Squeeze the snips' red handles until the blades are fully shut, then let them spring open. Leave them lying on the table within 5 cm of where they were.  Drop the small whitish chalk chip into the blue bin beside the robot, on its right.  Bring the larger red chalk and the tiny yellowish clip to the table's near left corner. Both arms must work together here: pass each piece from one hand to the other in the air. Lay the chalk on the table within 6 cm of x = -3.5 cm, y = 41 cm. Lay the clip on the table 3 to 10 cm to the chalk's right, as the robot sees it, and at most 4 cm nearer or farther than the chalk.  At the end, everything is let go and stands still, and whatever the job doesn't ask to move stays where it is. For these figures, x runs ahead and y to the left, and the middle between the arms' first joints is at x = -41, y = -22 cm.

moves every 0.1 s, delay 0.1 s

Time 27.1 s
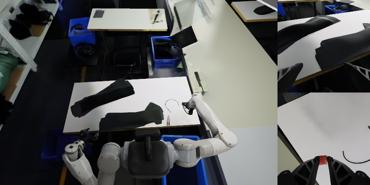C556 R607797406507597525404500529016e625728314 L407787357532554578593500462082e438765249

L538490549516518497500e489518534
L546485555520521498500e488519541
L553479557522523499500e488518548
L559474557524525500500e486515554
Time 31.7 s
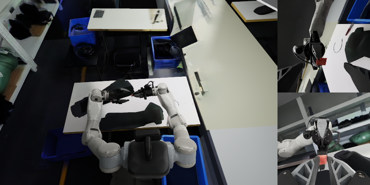C556 R482756414402496480480533592016e566752352 L477755414595528511478590463082e415753329

hold
hold
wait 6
L503499501500500500495
L505499501500500500495
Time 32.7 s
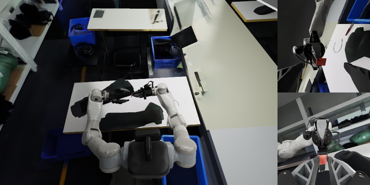C556 R481756414402496480480533592016e566752352 L478755414595528511478590463081e415752329

L505498501500500500494
L505498501500500501494e490490500
L505498501500500501494e488488499
L503500500500500501494
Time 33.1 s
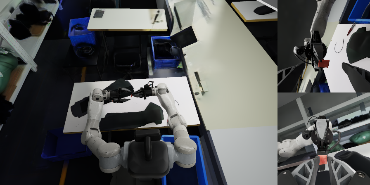C556 R481756414402496480480533592016e566752352 L480754415595528512478590463072e414751329

L504500499500500500494
L503500499500500500494
L504501499500500500494
L504502500499500500494e496495500
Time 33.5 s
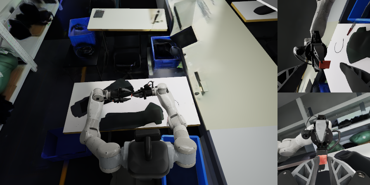C556 R481756414402496480480533592016e566752352 L481754415595528512478590463064e413750329

L504502500499500500494e496495501
L502502500500500501494
L503502500500500500494
L505501500500500500494
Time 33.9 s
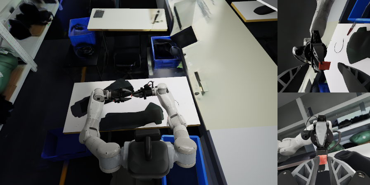C556 R481756414402496480480533592016e566752352 L482754415595528512478590463055e412749329

L505502500500500500494
L504502499500501500494
L502502499500500500494
L500501500500500500494
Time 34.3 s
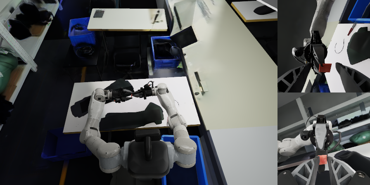C556 R481756414402496480480533592016e566752352 L483754415595528512478590463047e413749330

L500501499499500500494
L500501500499500500494
L500501500500500501494
L500500500500500500494
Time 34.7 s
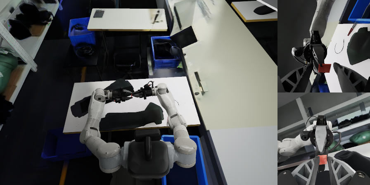C556 R481756414402496480480533592016e566752352 L483755415595528511478590463038e413749330

L500500499500500500494
L500500500500500500494
L500501500500500500494
L500501500500500500494
